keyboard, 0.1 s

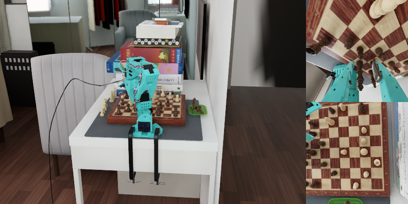R -61 421 1177, -1 100 3, 77 -1 64, 22. Camera 492, 0 34 94, 100 1 0

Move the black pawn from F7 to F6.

> f3 s1 x1
